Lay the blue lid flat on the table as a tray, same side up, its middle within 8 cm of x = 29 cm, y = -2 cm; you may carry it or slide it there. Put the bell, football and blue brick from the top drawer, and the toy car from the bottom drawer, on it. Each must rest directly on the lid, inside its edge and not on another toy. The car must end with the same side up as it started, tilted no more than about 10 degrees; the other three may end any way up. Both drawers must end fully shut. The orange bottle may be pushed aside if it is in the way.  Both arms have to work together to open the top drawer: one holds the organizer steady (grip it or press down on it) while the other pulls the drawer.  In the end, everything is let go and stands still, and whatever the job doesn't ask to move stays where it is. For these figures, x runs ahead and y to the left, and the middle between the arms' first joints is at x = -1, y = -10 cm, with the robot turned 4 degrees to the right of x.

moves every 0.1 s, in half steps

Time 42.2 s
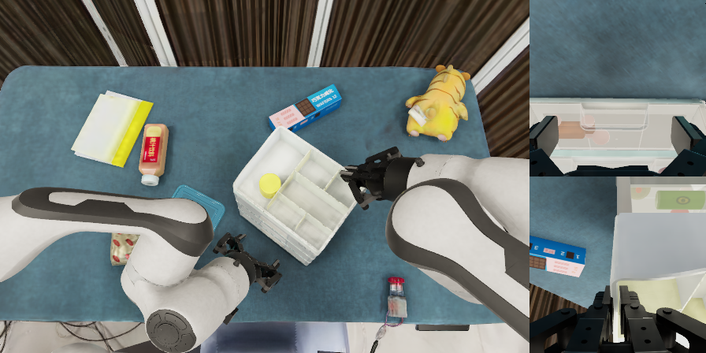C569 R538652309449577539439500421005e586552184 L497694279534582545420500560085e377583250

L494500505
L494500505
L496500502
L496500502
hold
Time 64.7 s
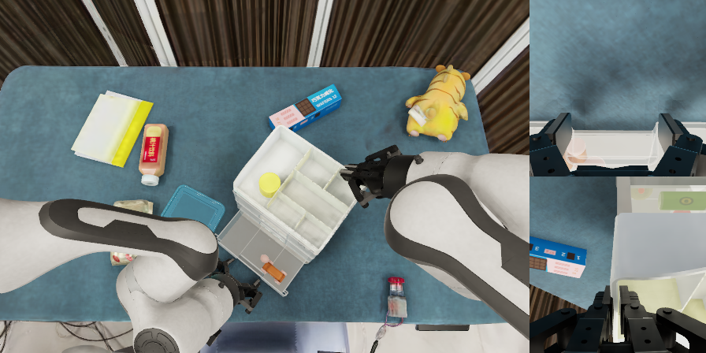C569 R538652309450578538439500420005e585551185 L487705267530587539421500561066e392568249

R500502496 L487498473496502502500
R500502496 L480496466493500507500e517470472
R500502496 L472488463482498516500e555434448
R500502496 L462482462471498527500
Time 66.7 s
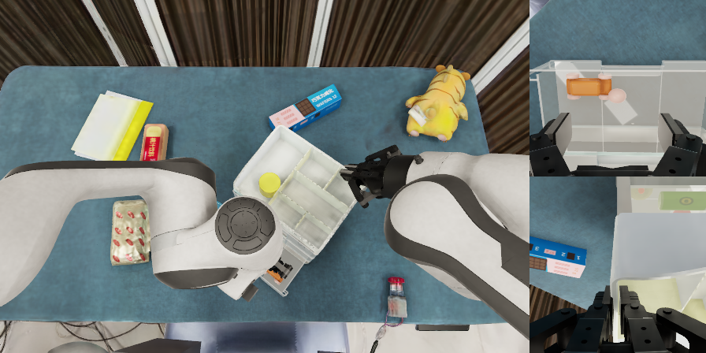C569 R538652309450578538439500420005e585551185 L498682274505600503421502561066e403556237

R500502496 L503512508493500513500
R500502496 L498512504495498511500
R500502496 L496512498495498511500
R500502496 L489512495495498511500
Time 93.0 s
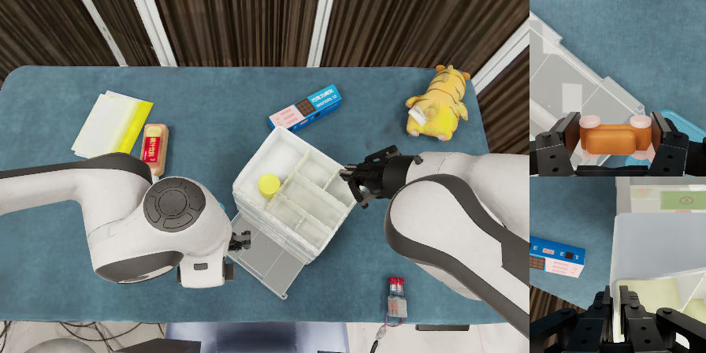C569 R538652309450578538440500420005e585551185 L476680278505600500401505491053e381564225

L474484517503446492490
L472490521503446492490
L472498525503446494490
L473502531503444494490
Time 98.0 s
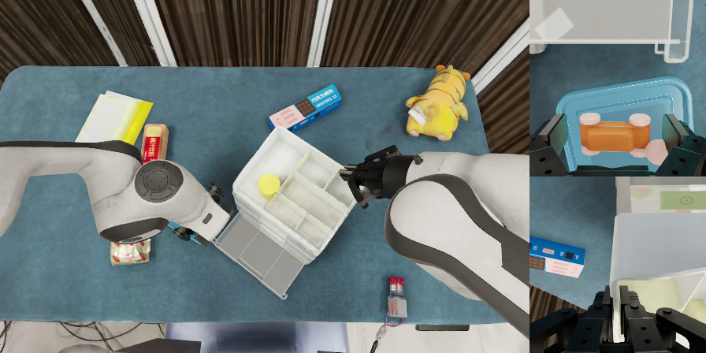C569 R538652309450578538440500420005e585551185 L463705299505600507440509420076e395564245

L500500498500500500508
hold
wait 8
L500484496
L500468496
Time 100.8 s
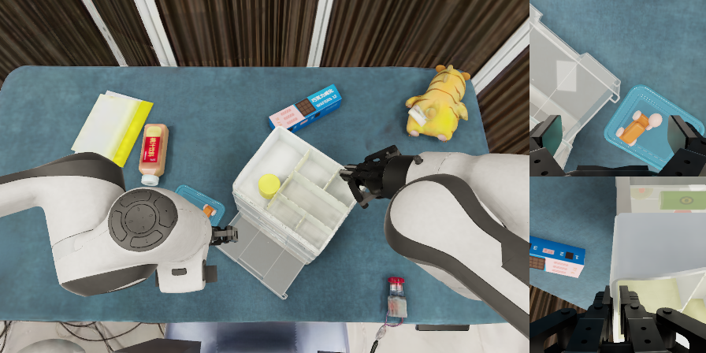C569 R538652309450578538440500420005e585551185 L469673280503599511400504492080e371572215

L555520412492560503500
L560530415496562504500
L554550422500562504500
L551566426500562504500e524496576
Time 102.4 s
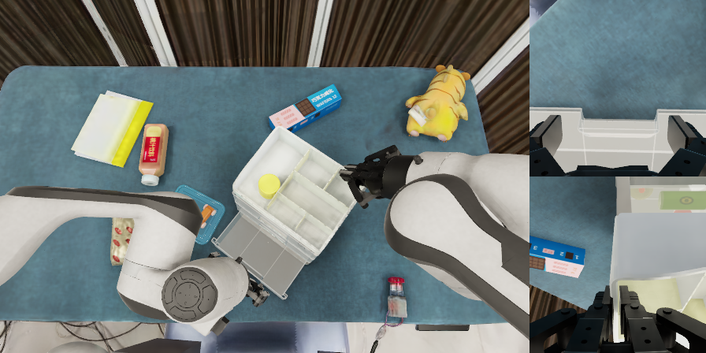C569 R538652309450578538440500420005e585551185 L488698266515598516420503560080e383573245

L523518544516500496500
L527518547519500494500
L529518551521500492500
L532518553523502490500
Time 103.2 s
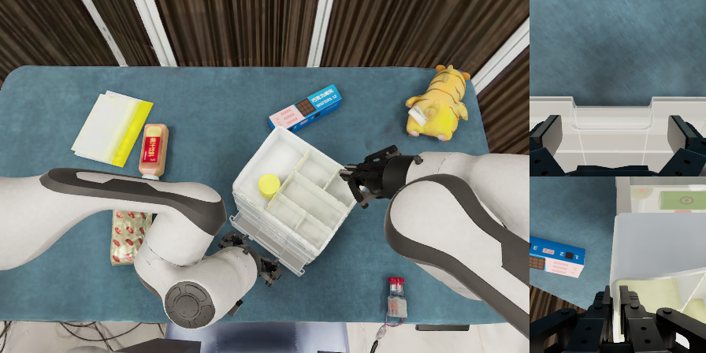C569 R538652309450578538440500420005e585551185 L497699280528589537420500560080e388576254

L525514528e526512534
L523514524e529506529
L520514522
L520514520
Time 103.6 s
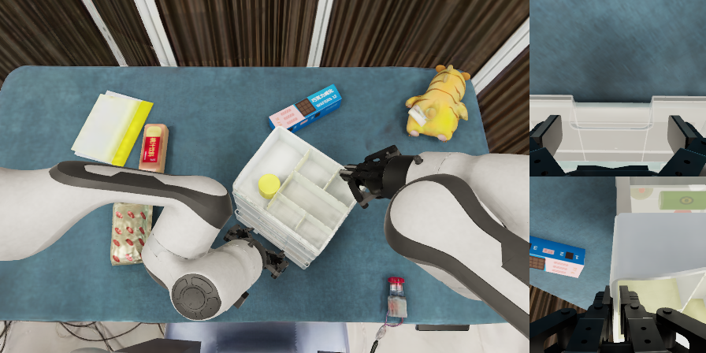C569 R538652309450578538440500420005e585551185 L500699284529588538420501560080e389578257

L520512520
L520512520
L515512512
L511514507496502504500
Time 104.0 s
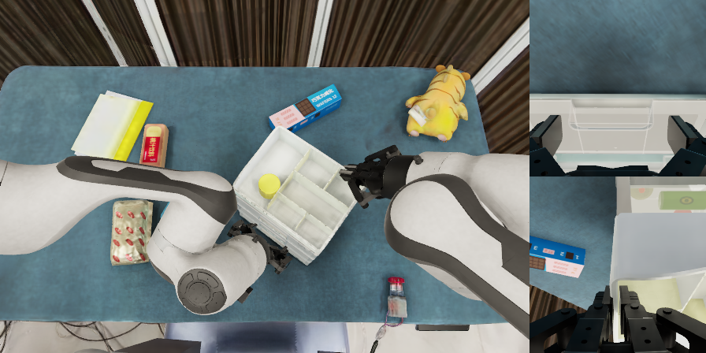C569 R538652309450578538440500420005e585551185 L502699286529587539420500560080e391578259

L511512505496502504500
L511512505496502504500
L511512505496502504500
L509512505496502504500
L509510507
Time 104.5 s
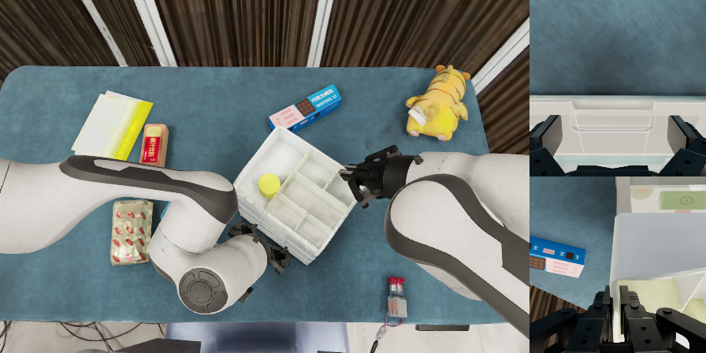C569 R538652309450578538440500420005e585551185 L502700286529588538420500560080e391578259

L509508507
L502508500
L497508492
L486506477
L474506464
L474506464
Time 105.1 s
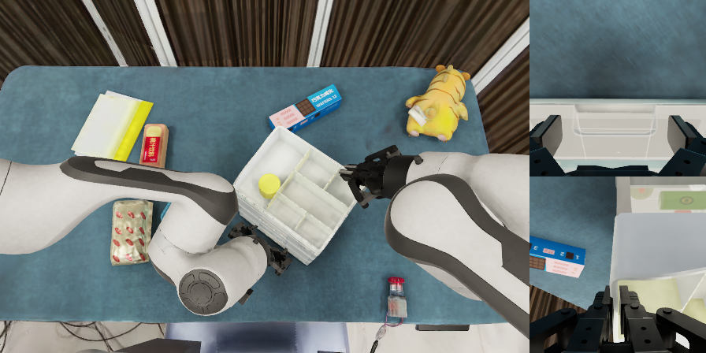C569 R538652309450578538440500420005e585551185 L502700285529588537420501560080e391578258

L456480460494500505500
L440454460495500507500e493416398
L442456468495500509500e498418404
L443476476499502512500
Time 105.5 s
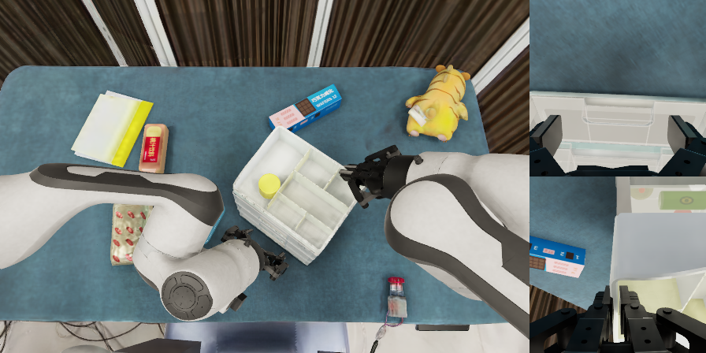C569 R538652309450578538440500420005e585551185 L499693282531588536419505559080e387575252

L451502477499504514500
L467514477497504514500
L478514478497506512500
L482512482497504512500
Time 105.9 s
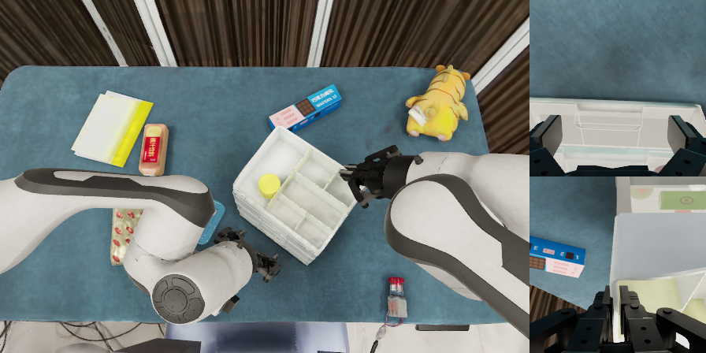C569 R538652309450578538440500420005e585551185 L496693280530589535420504559080e387571248

L482510486499504512500
L483508492501502510500
L488506497503502506500
L492504501
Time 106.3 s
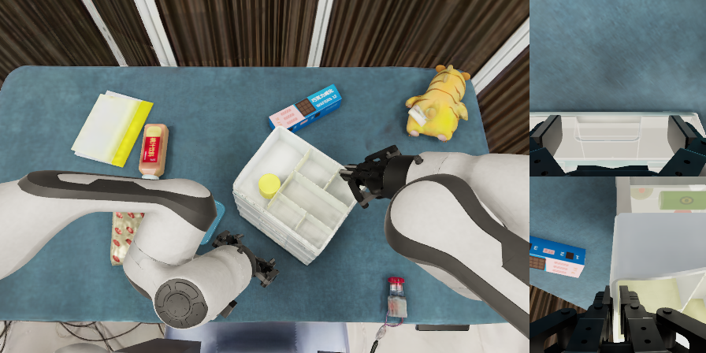C569 R538652309450578538440500420005e585551185 L494694279526590535421500561080e390568246

L496502504
hold
L504498504
L504498502
L504498502
L504498502
L504498502
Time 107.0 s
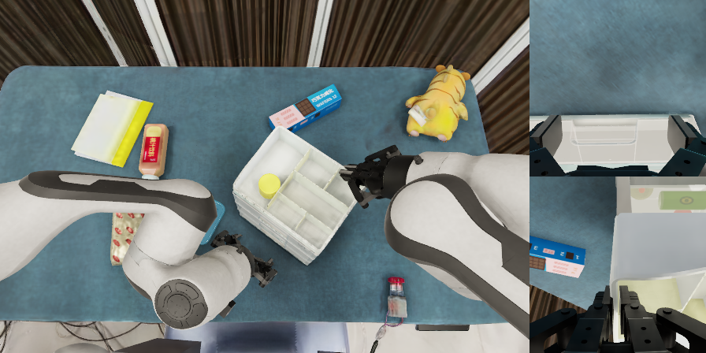C569 R538652309450578538440500420005e585551185 L493695279525590535421499561080e391567246

L504498502
L504498502
L504498502
L482492520493494493505
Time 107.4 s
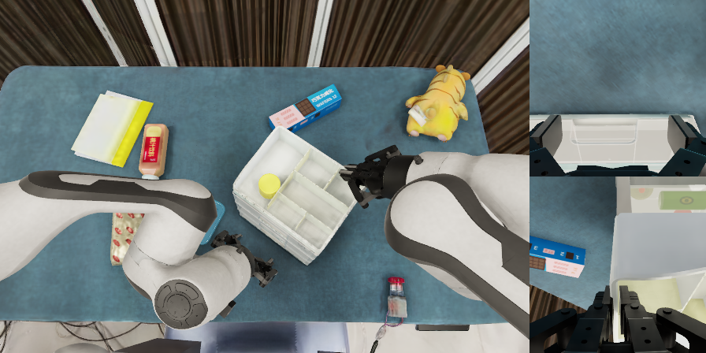C569 R538652309450578538440500420005e585551185 L493695279526590535420499560080e391567246

L460486538485488490505
L456488541485488490505
L439490547479486488500
L430490545474484485500
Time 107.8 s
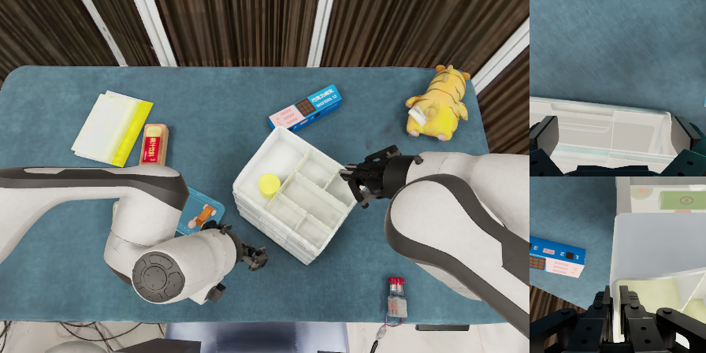C569 R538652309450578538440500420005e585551185 L487692285530591530416510553085e385568240

L428492542470480483500
L424492544468478481500e474494446
L424496540468478481500e460508448
L428498538470478481500
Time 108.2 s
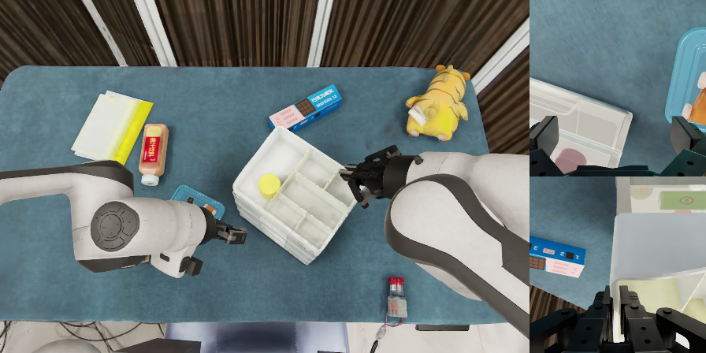C569 R538652309450578538440500420005e585551185 L476691292536591519412527539085e379569232

L432502537470478479500
L441502534467480475500
L448504538465480473500
L454506543465480470500
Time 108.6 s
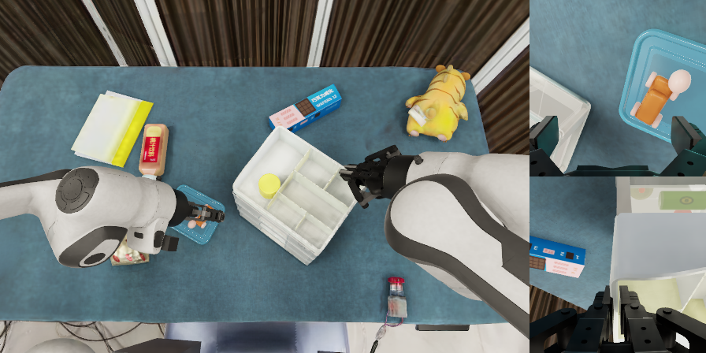C569 R538652309450578538440500420005e585551185 L464691299542590511410539521085e370575226

L475502531475488474500
L481504532477492476500
L487506528480494480500
L483506530480494484500
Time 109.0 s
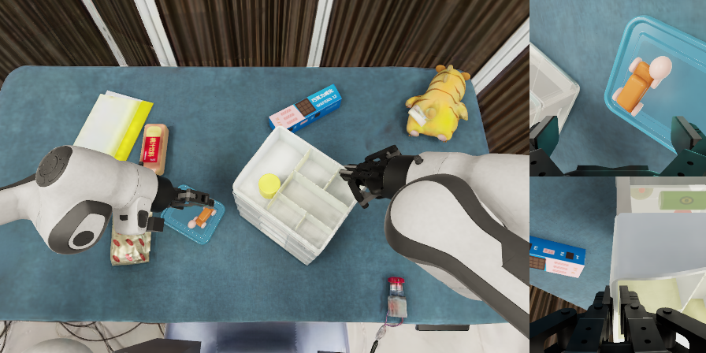C569 R538652309450578538440500420005e585551185 L460692304550586506414549509085e361587223

L483506528485496488500
L486506524487498489500e479546506
L490506519489500491500e483540508
L496506517491500491500
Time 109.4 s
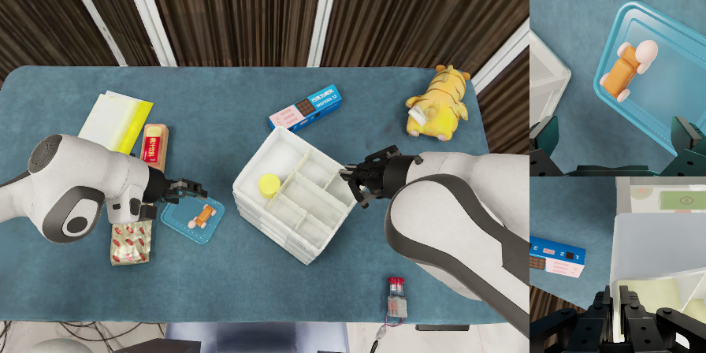C569 R538652309450578538440500420005e585551185 L456693308553585504415553503085e358592223

L497506514491502491500
L497506514491502491500
L497506514491504493500
L499504514493504493500
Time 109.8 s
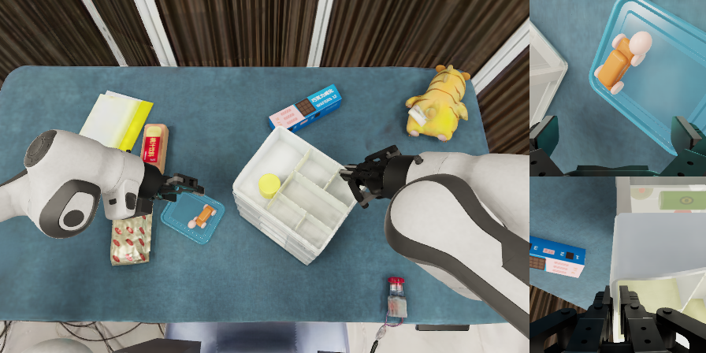C569 R538652309450578538440500420005e585551185 L454694311555584503416555499085e357595223

L505504510495504494500
L509502505495506494500
L510502501496506496500
L510502501496506496500
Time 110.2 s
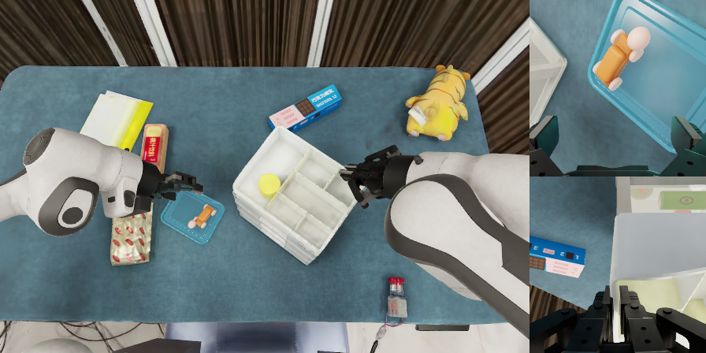C569 R538652309450578538440500420005e585551185 L454694311556583502417556499085e357596223

L510500501498506496500
L508500501498506498500
L504502502
hold
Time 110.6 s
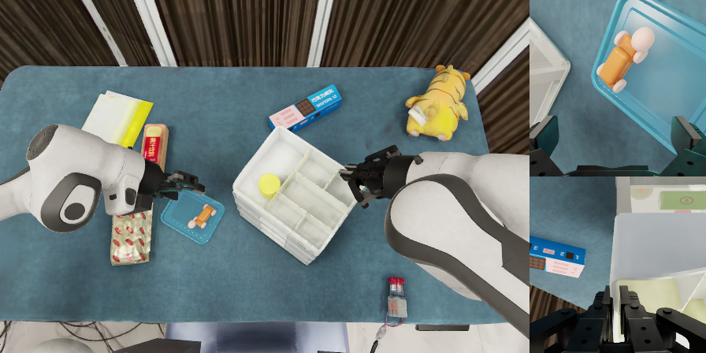C569 R538652309450578538440500420005e585551185 L455694311556583500417556500085e357597224

hold
hold
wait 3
L498510500
L498522500
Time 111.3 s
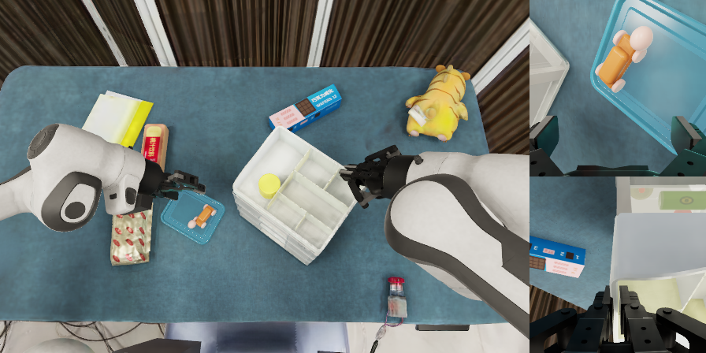C569 R538652309450578538440500420005e585551185 L455695311556583499417556500085e357597225

L498534500
L500538504
L503538508
L503536512
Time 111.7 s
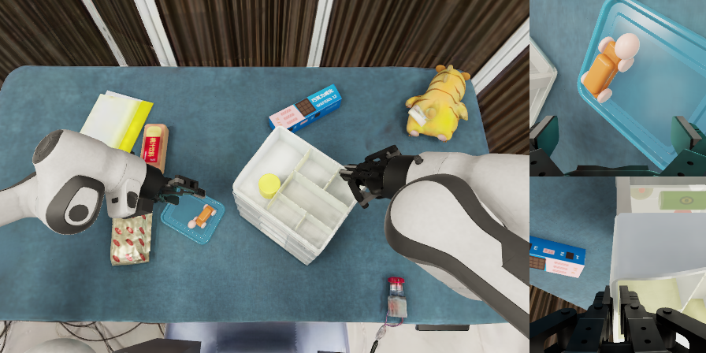C569 R538652309450578538440500420005e585551185 L454700310557582497418557499085e357598227

L503532512506500501500
L501532514506498501500
L506522499506498501500
L509516487506500501500
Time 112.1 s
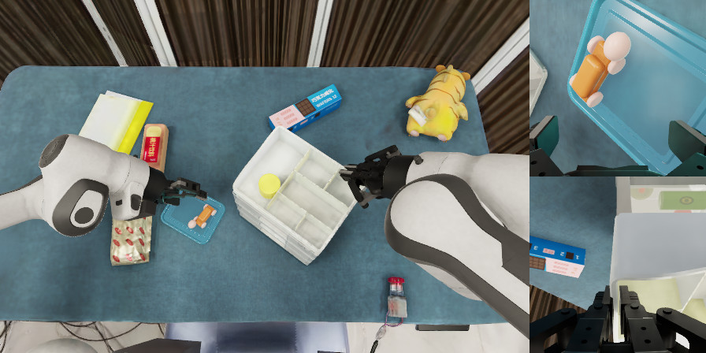C569 R538652309450578538440500420005e585551185 L455704310557582498418557499085e357600228

L513508472506500503500
L516504462
L519502454
L515502448502496504500
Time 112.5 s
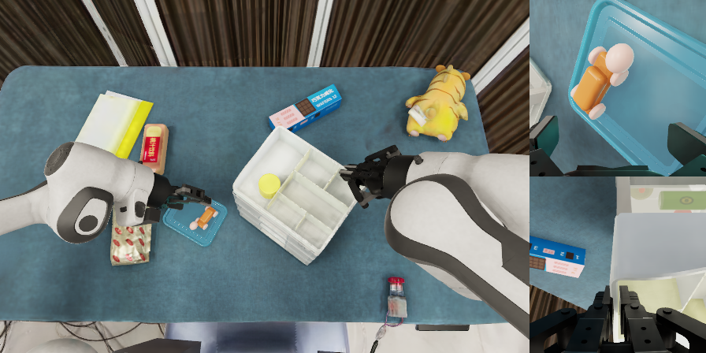C569 R538652309450578538440500420005e585551185 L458705306558581498419558502085e356601228

L510500445502494504500e501476474
L504500443501494506500e503472472
L502500443501494508500
L500500444501494508500
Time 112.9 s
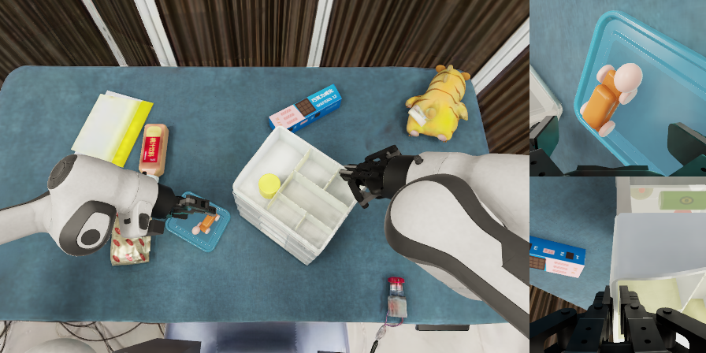C569 R538652309450578538440500420005e585551185 L461704300560580498420560502085e356601226

L500502444501494508500
L500504442501494510500
L498504440501494510500
L498504438501494510500e514450478
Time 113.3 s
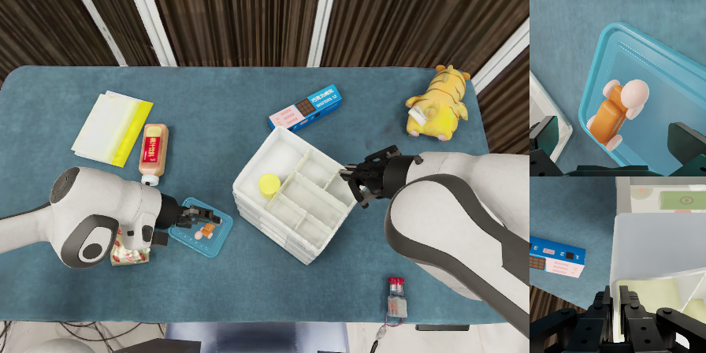C569 R538652309450578538440500420005e585551185 L464704295560580498420560503085e356600224

L496504438501494510500
L495504436501494510500
L496504438499494510500
L496504438499494510500
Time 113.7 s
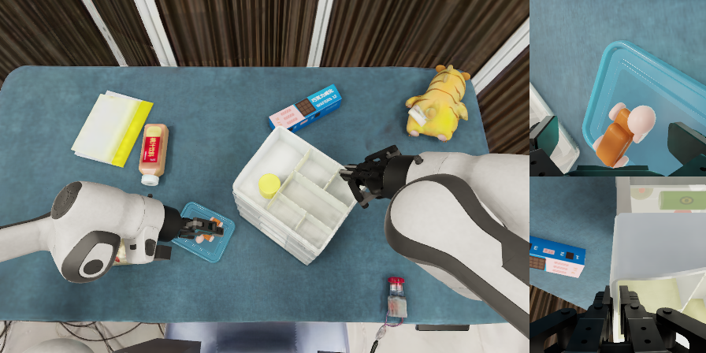C569 R538652309450578538440500420005e585551185 L466704288560580498420560503085e356598222

L491486453499494510500
L486470465501494510500e513452452
L481454476501494512500e509454437
L480444480499494512500
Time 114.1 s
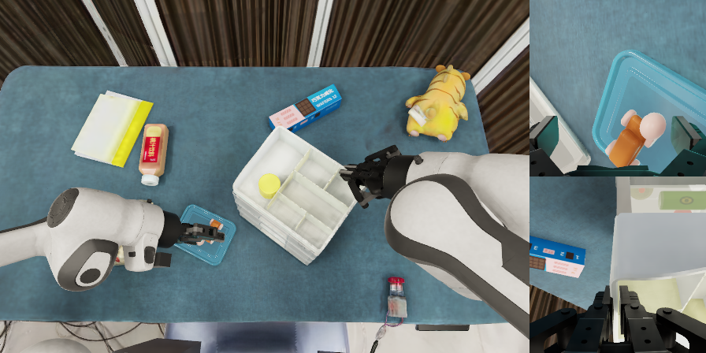C569 R538652309450578538440500420005e585551185 L467701285560580499420560503085e356596219

L482432480497494510500
L488422481497494508500
L492444481499496506500
L494468479499496506500e505486451
